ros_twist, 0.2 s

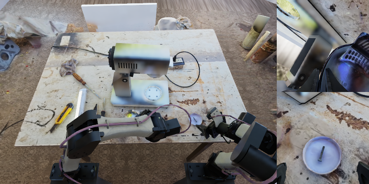R 234 -324 58, 62 53 -58, 64 -77 0, 87. L 233 0 142, 75 28 -60, -61 66 -44, 7. Camera -107 -3 856, 55 2 -84, 0 -100 -2

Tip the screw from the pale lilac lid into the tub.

right_twist: {linear: {x: 0.000, y: 0.000, z: 0.000}, angular: {x: 0.00, y: 0.00, z: 0.00}}
right_gripper: {position: 0.087}
left_twist: {linear: {x: 0.005, y: 0.035, z: -0.011}, angular: {x: -0.47, y: 0.30, z: 0.42}}
left_gripper: {position: 0.000}
